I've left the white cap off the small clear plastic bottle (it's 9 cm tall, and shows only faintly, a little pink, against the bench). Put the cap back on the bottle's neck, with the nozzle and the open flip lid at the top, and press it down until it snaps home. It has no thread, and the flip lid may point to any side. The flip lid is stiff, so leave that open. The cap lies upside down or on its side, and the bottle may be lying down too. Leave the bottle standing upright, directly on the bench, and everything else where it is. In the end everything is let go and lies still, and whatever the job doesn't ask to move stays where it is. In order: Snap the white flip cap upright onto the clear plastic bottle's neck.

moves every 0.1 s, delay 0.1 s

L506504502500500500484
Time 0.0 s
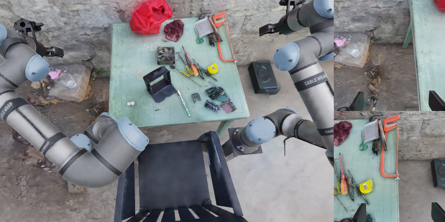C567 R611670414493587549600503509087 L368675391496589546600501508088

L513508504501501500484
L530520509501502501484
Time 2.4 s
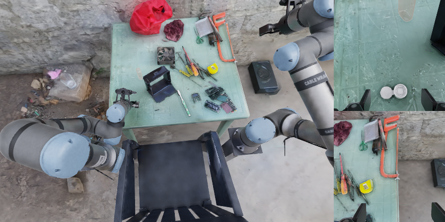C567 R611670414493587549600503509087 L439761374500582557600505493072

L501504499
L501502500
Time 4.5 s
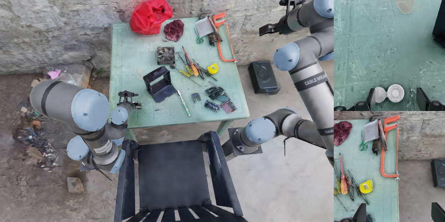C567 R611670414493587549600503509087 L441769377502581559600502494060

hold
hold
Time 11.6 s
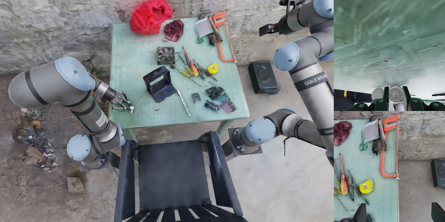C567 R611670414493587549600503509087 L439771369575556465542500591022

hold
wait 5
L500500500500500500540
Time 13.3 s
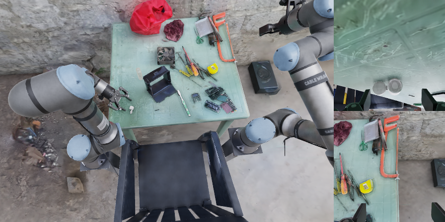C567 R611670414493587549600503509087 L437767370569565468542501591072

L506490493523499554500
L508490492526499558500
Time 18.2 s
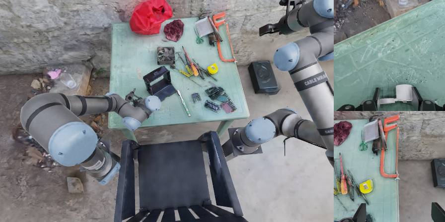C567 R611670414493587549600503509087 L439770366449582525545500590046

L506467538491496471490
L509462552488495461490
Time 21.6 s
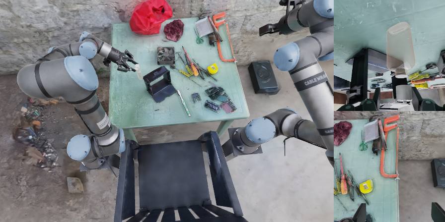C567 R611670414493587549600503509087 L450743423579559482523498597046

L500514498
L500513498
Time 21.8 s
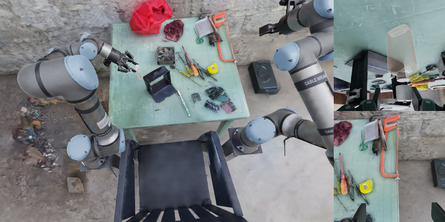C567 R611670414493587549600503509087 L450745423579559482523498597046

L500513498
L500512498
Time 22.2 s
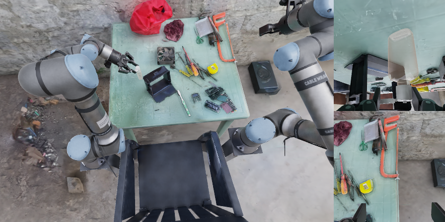C567 R611670414493587549600503509087 L450747423579559482523498597046

L500506498
L500504498
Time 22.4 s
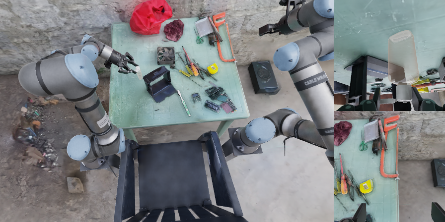C567 R611670414493587549600503509087 L450749423579559482523498597046

L500502498
L500502498
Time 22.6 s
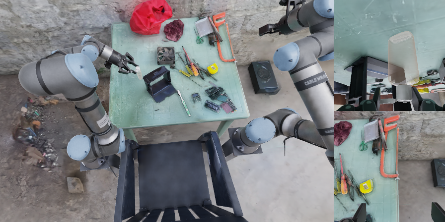C567 R611670414493587549600503509087 L450749423579559482523498597046

L500501498
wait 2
L500501499500500500540
L500500499500500500540
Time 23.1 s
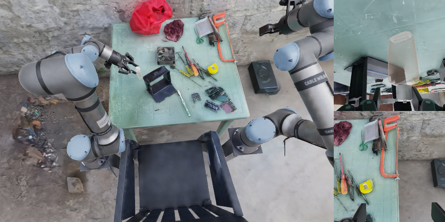C567 R611670414493587549600503509087 L450749423579559482523498597046

L500500499500500500540
L500500499500500500540
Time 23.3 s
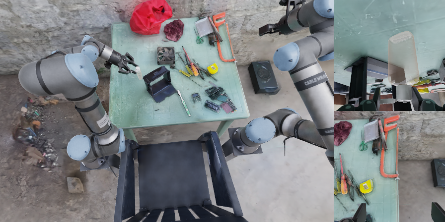C567 R611670414493587549600503509087 L450749423579559482523498597047

L498498499500500500540
L496495500500500500524
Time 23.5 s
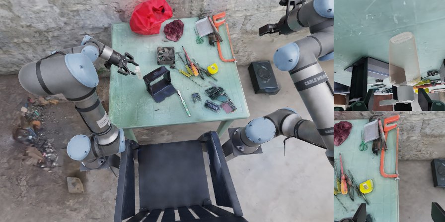C567 R611670414493587549600503509087 L450749422579559482523498597072

L491489501500500500508
L486483502
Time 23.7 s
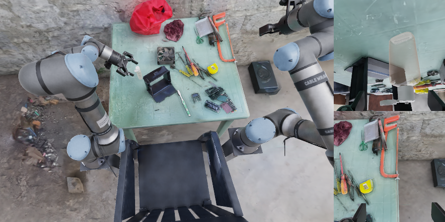C567 R611670414493587549600503509087 L449749422579559482523499597086

L476471505
L468461507
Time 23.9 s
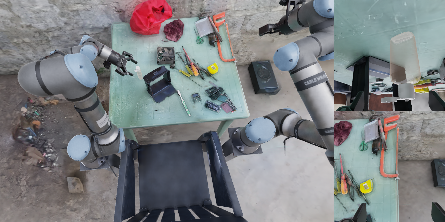C567 R611670414493587549600503509087 L447747423579559482523499597087

L465456507
L465454507
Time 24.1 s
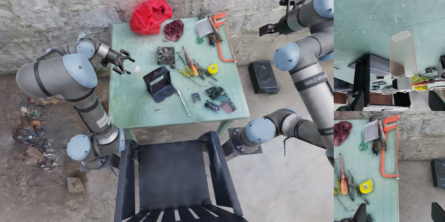C567 R611670414493587549600503509087 L444744423579559482523499597087

L471460506
L477467505
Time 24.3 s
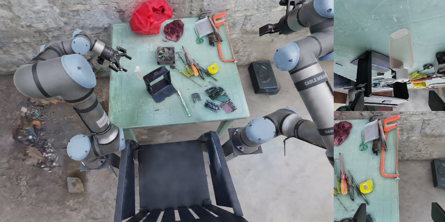C567 R611670414493587549600503509087 L440738424579559482523499597087

L484477503
L490485502
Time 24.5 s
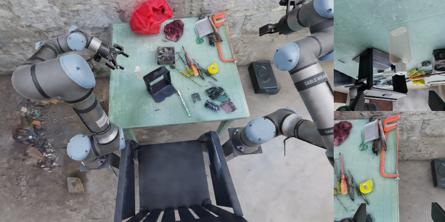C567 R611670414493587549600503509087 L437734425579559482523499597087

L495491501
L497494501
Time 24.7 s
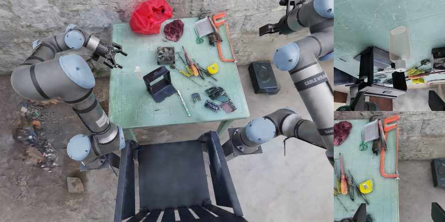C567 R611670414493587549600503509087 L436733425579559482523499597087

L499496501
L499497501
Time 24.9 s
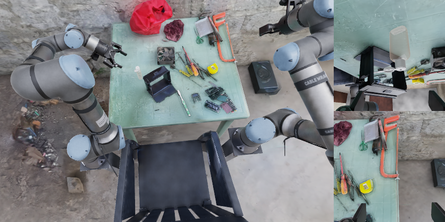C567 R611670414493587549600503509087 L435732425579559482523499597087

hold
hold
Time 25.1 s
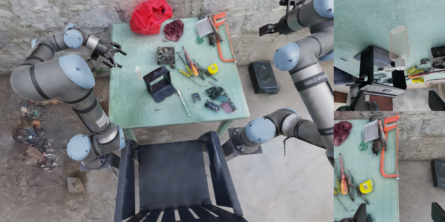C567 R611670414493587549600503509087 L435731426579559482523499597087

hold
hold
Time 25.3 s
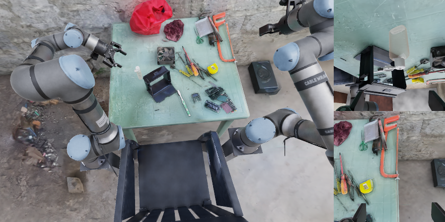C567 R611670414493587549600503509087 L435731426579559482523498597087

hold
hold
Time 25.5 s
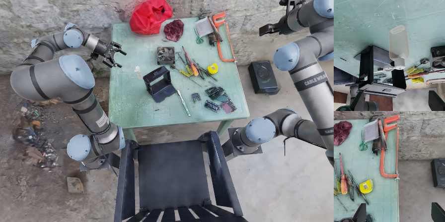C567 R611670414493587549600503509087 L435731426579559482523498597087

hold
hold
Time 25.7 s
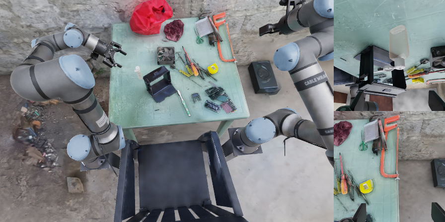C567 R611670414493587549600503509087 L435731426579559482523498597087

hold
hold
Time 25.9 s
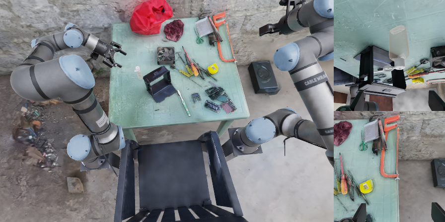C567 R611670414493587549600503509087 L435731426579559482523498597087

hold
hold
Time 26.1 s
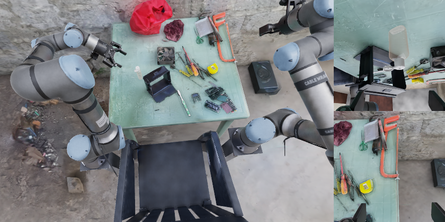C567 R611670414493587549600503509087 L435731426579559482523498597087

hold
hold
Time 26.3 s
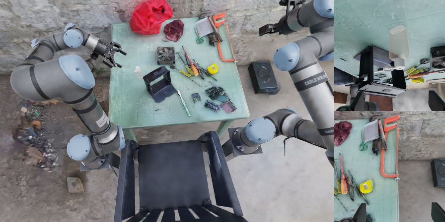C567 R611670414493587549600503509087 L435731426579559482523498597087

done
